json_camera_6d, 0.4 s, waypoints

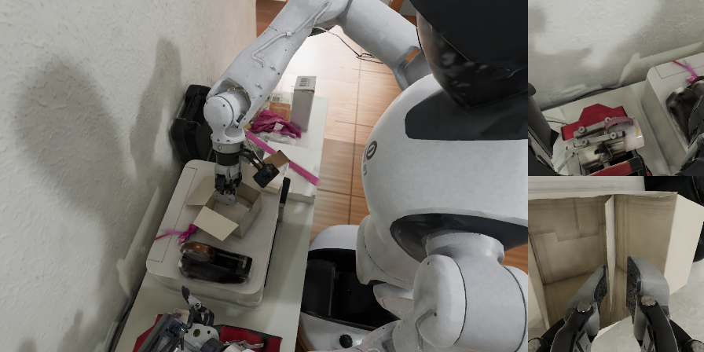R -92 64 845, -2 90 44, -43 39 -81, 17. L -188 263 571, -84 -23 49, 48 -74 47, 120. Camera 1017, 0 -53 -85
{"right": {"position": [-0.092, 0.064, 0.845], "rotation": [0.902, 0.205, -0.379, -0.431, 0.391, -0.813], "gripper": 0.017}, "left": {"position": [-0.188, 0.263, 0.571], "rotation": [-0.251, -0.635, -0.730, 0.482, -0.736, 0.475], "gripper": 0.120}}

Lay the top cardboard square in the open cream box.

{"right": {"position": [-0.090, 0.066, 0.854], "rotation": [0.890, 0.220, -0.400, -0.455, 0.489, -0.744], "gripper": 0.024}, "left": {"position": [-0.188, 0.263, 0.571], "rotation": [-0.251, -0.635, -0.730, 0.482, -0.736, 0.475], "gripper": 0.120}}
